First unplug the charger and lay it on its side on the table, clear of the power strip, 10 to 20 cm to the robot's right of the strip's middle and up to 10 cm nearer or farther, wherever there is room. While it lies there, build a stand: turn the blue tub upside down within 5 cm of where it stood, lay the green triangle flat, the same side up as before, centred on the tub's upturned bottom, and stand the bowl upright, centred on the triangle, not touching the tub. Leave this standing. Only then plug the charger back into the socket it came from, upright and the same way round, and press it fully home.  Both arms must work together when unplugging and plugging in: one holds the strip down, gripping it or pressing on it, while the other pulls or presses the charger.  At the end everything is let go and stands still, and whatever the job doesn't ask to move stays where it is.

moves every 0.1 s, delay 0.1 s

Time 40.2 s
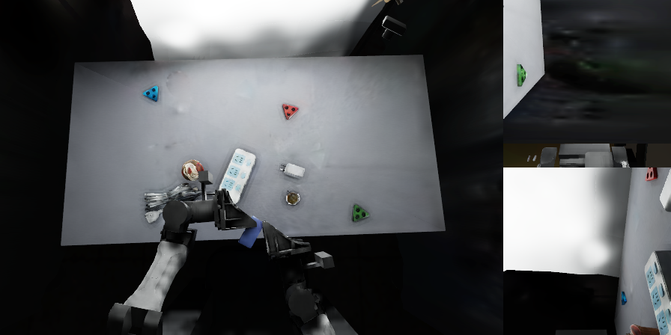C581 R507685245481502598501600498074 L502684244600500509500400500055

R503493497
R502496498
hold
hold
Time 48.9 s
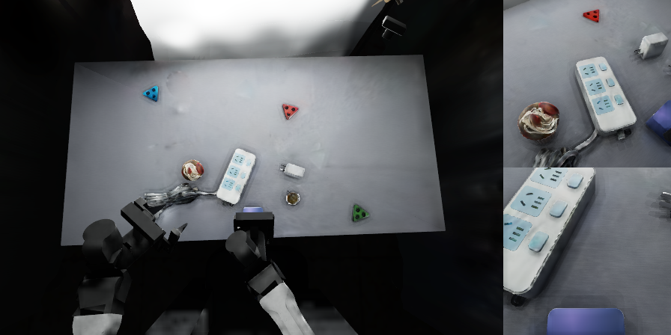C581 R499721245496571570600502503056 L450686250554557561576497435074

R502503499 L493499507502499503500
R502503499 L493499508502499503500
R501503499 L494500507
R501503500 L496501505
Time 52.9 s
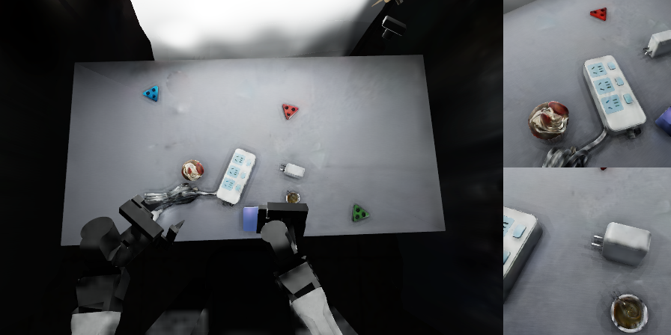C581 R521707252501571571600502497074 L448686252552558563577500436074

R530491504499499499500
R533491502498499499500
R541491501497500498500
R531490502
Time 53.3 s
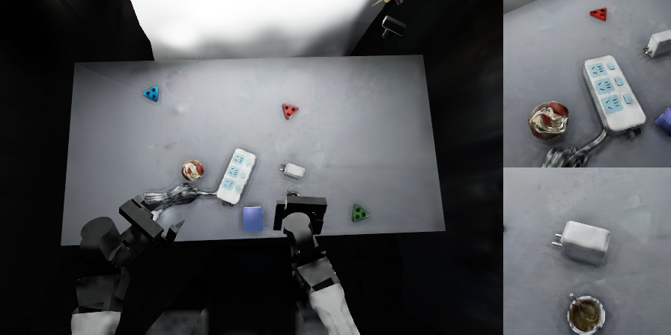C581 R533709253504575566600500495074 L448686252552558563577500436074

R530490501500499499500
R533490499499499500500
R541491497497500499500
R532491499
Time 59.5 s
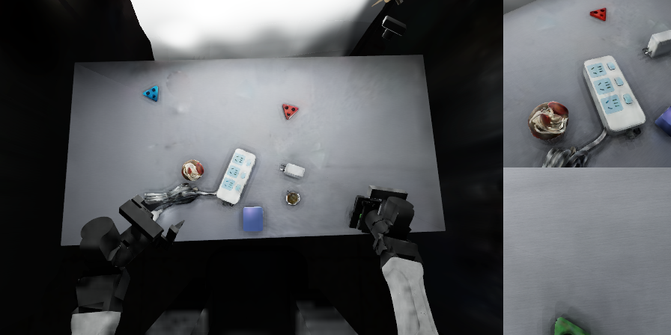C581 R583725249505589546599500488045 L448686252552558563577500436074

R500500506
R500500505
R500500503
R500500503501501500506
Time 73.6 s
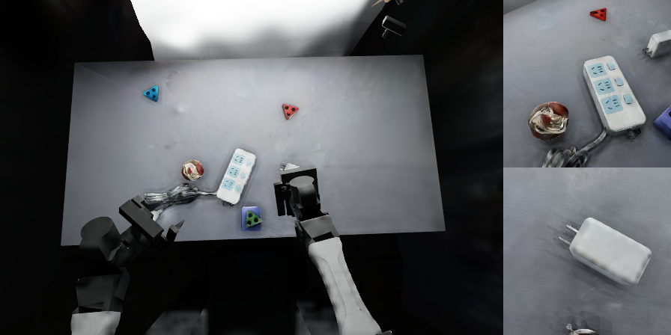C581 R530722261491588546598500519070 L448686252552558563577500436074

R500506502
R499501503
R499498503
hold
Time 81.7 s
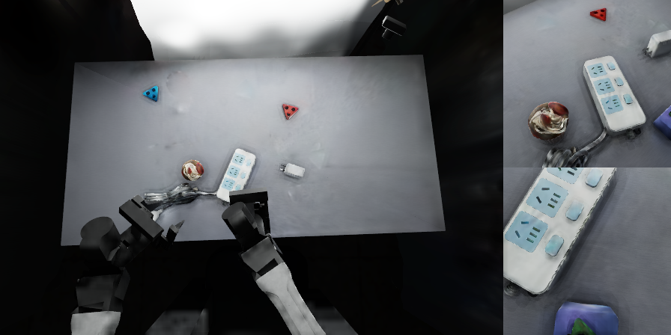C581 R498712246494589546599501513040 L448686252552558563577500436074

R501501499
hold
hold
hold
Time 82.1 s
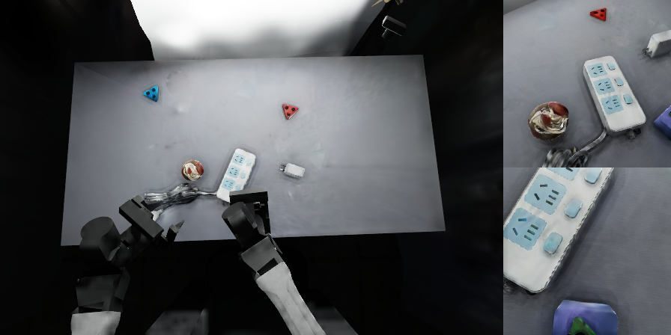C581 R498712246494589545599500512040 L448686252552558563577500436074

R500500500500500500525 L508508510502500499460
R500500500500500500525 L516516520504499498460
R500500500500500500515 L522527522502499497467
L529540516498498496489
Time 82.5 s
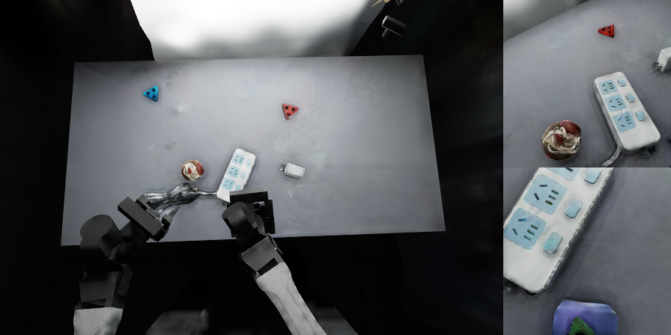C581 R498712246494589545599500512064 L450685259553550569577506436020

L530542514497498496505
L528539513498497495500
R500487501503500502500 L530538511499497494500
R499474502506500503500 L531539508499496494500
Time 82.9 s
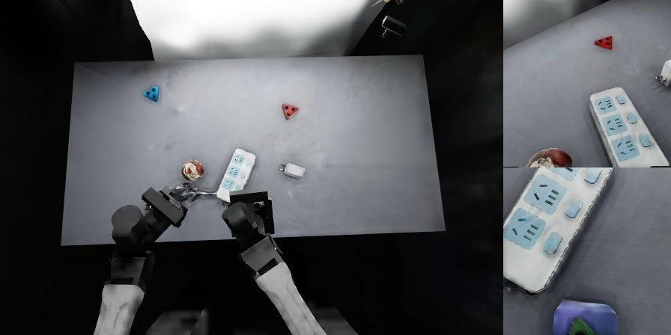C581 R498712246494589545599500512064 L460693267555543572577507437026

R499464502508500505500 L531540505497497494500
R499454504509503508500 L532540502496497493500
R501448505509506512500 L533539501498497493500
R503462508504511514500 L527534497497497494500
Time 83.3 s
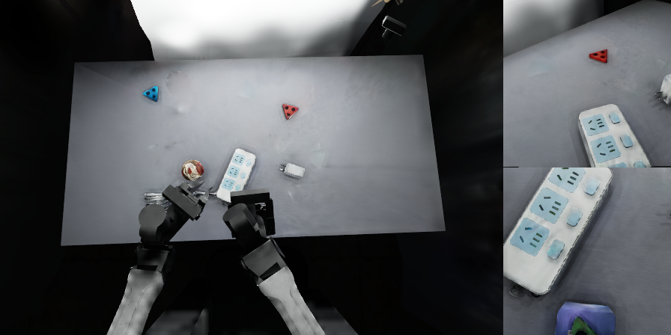C581 R498705247492586550599504510064 L471700272557534575578506438026

R505476509499515516500 L520531494495497495500
R503488509495516517488 L509522494495497497500
R501493507493517518488 L503516495495497498500
R499497508493517519500 L502513495496498499500
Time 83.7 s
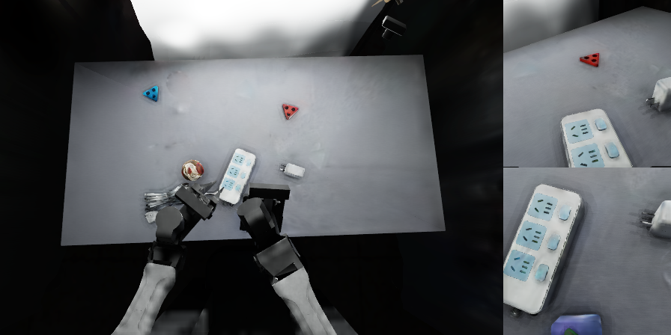C581 R503700252490586550598516491049 L476705271558532575579502438026

R498504507491517518500 L502513495496499500500
R499508507489518518500 L502513495496499500500
R499508507489518517500 L502513495496499500500
R500504508490518518500 L502512494497500500500
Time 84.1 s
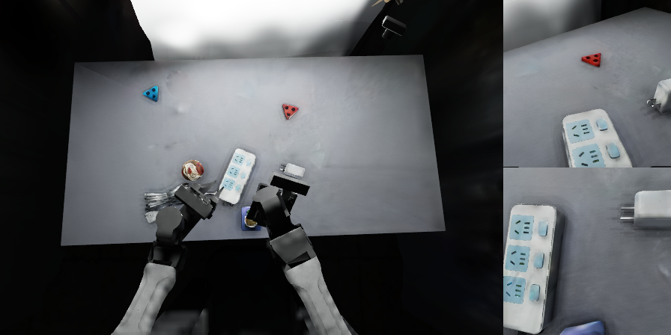C581 R506702255487589545591528469051 L476706271557533575579501439026

R500501509491518518500 L502509496
R501498510491518518500 L501504498
R501497509491519518500
R502497510491519518500 L501498501
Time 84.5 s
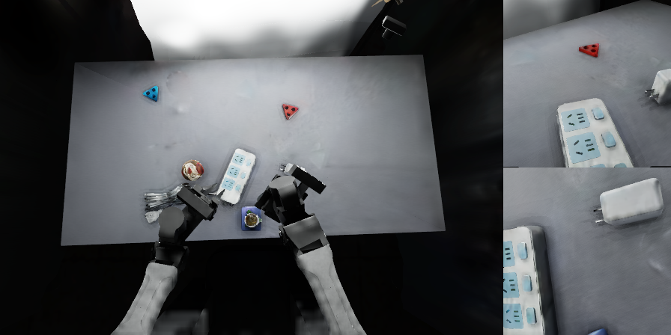C581 R509703259484590541579537451051 L476708270557535574579499439026

R502497509491519518500
R503497510491519517500
R504497510491519517500
R504497511491518517500
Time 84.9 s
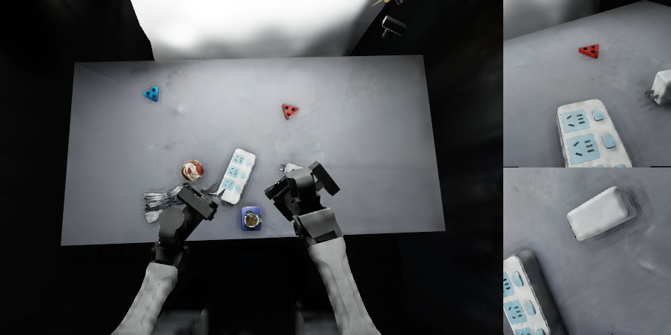C581 R513702264479590537558542430051 L476708270558535574579499439026

R505497511491519517500
R506497511490519517500
R507496510490519517500
R507496511491519517500
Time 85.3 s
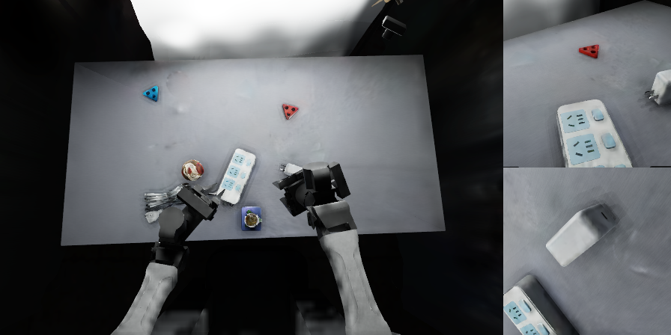C581 R518702268474590534536542416051 L476708270558535574579499439026

R508495511491519517500
R509495511490519517500
R510496511490519517500
R511496512490519517500
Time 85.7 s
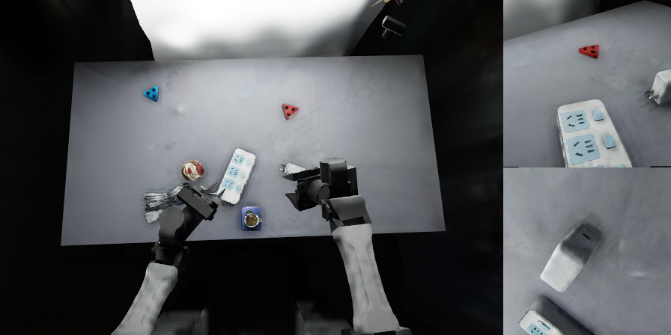C581 R524702272469590532511537408051 L476708270558535574579499439026

R512496511490519517500
R511496511491517516500
R509496509492515515500
R506496507493513513500
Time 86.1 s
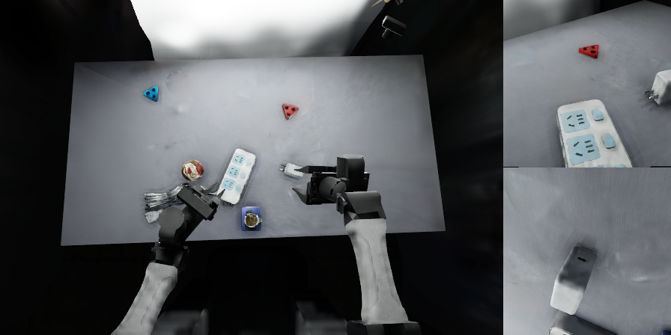C581 R530702276464588531490529405051 L476708270558535574579499439026

R500496504495508510500
R499496503496506509500
R500497503496505508500
R502498503496506508500
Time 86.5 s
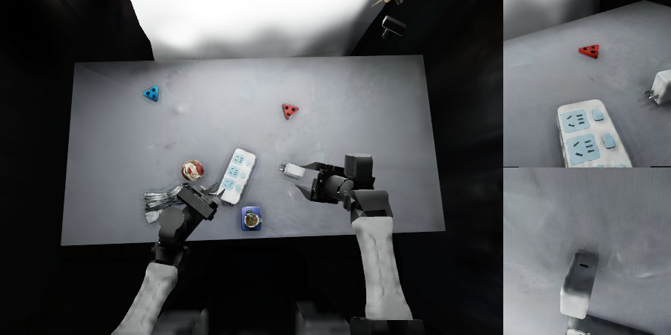C581 R532701277461587530477522405051 L476708270558535574579499439026

R504498504496506508500
R501498502497504506500
R500498502498503506500
R499498502498503506500
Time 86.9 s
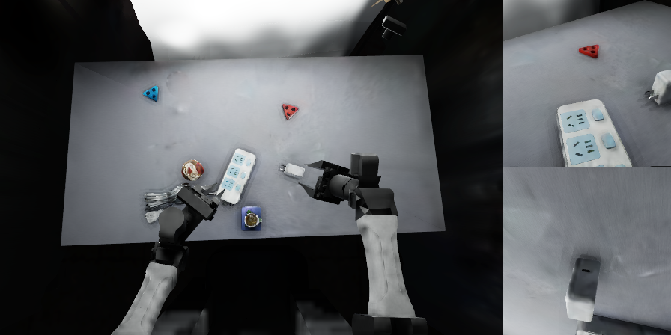C581 R535701279459586530471519406051 L476708270558535574579499439026

R498498501498502505500
R498499500499501504500
R496499500499500503500
R496499499500500503500
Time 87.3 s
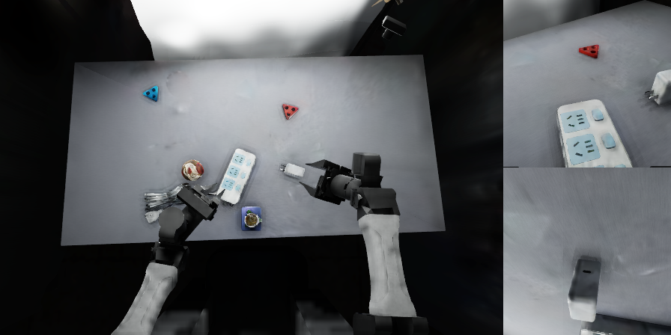C581 R536701279458586530468516407051 L476708270558535574579499439026

R496498500500499503500
R496499499500499503500
R496499499
R497500500
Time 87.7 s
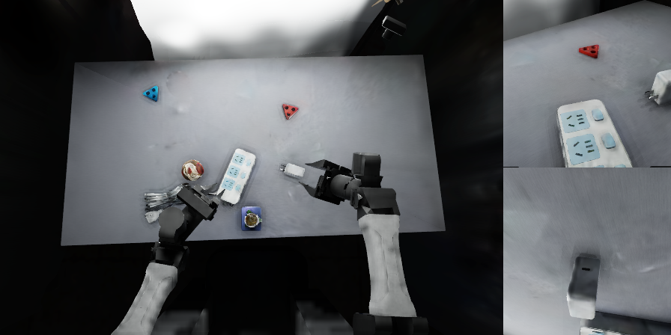C581 R535701279457585529467516407051 L476708270558535574579499439026

hold
hold
hold
hold
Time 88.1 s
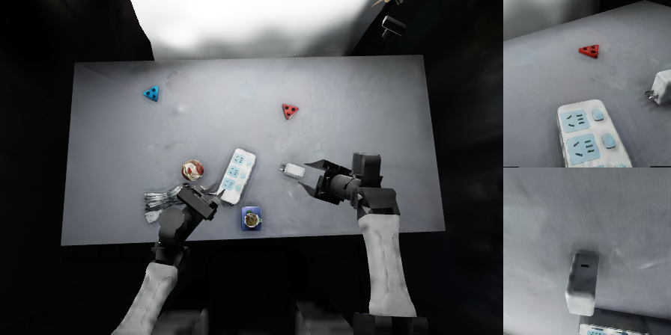C581 R534700279456585530468516407051 L476708270558535574579499439026

R500502499
R500502499
R500502499
R500502499
R500502499
R500502499
R500502499
R500502499
R500502499
R500502499
R500502499
R500502499
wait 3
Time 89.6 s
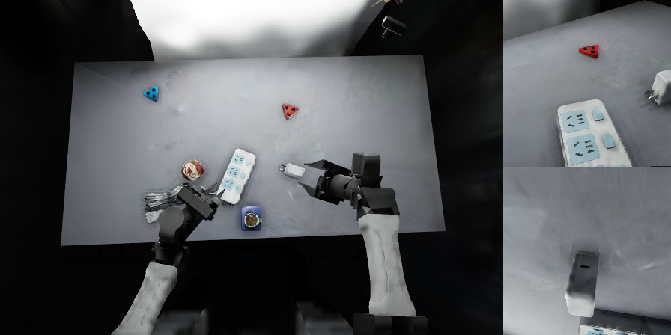C581 R534701279456585529468515407051 L476708270558535574579499439026

hold
R496512508497500499500 L505500507
R491523516495500498500 L511501515
R490528521494501497500 L513502518501500500500
R489520518496501496500 L516506521501499500500
R489508516499501497500 L518508523
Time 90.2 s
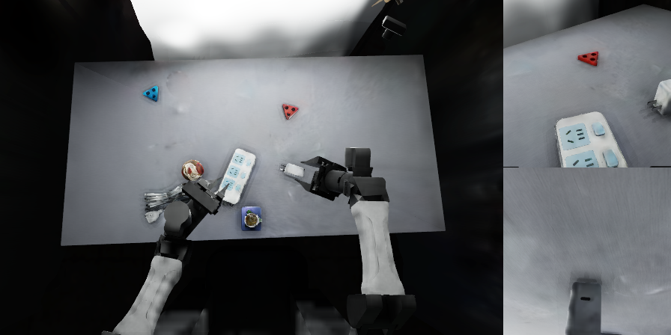C581 R532713283457588521467506406051 L480708275558533574578501438026

R494499512501501497500 L519511524500498499500
R498497508 L519511522
R500502504500500498500 L512512515
R500508503499500498500 L506511510
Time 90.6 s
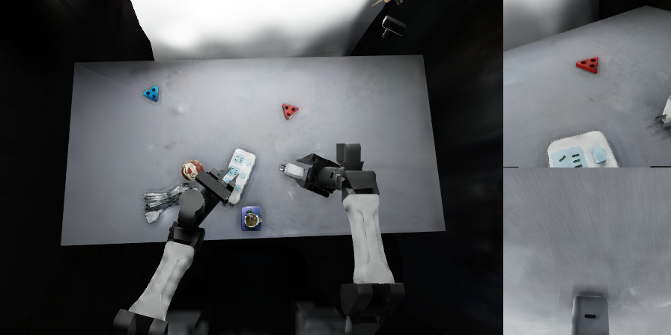C581 R531716284458588520467505406051 L487712283558532575579502438026

R500515501497500498500 L501512504497499500500
R499518500497500498500 L499513502497499500500
R499512501498500499500 L498515498496499500500
R499506502 L497517496496499501500
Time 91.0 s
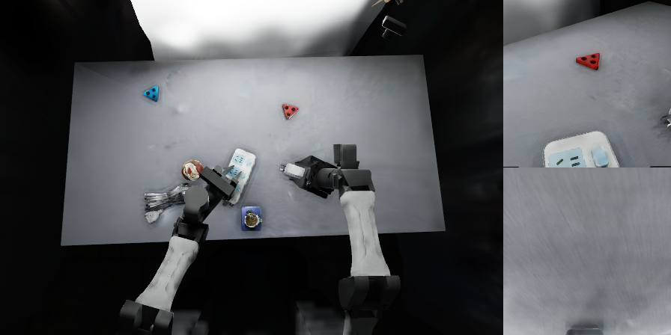C581 R531724283458590514467500406051 L488715284558534574579501438026

R499499503 L496518493495499501500
R499496504 L496519490495499501500
R499496503 L496518490495499501500
R499496503 L496518490495499501500
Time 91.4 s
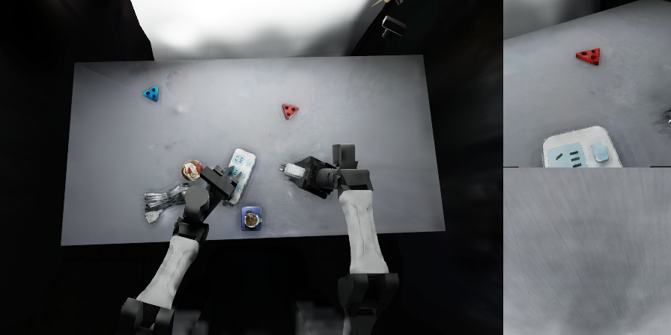C581 R531724283458590514467500406051 L488716284558534574579501439026

R499496503 L496518490495499501500
R499496503 L496518490495499501500
R499496503 L495527487493499501500
R499496503 L494534484491499502500
R499496503 L494539483489500503500
R499496503 L494539483489500503500
